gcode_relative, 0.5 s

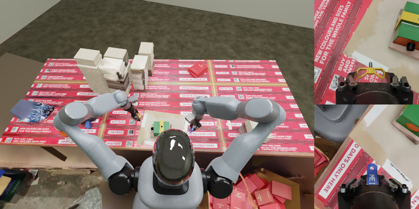R 394 -179 89, 0 0 -100, 81 58 0, 25. L 493 210 77, 12 -30 -95, -95 -31 -2, 66. Camera -154 36 1192, 56 3 -83, 3 -100 -2

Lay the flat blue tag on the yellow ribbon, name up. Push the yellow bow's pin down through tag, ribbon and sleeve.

T1 G91 G1 X9.3 Y57.8 Z14.3 A0.1 B0.3 C14.6 S14.2
T2 G91 G1 X-10.0 Y-43.7 Z8.5 A2.9 B1.8 C-7.5 S55.0
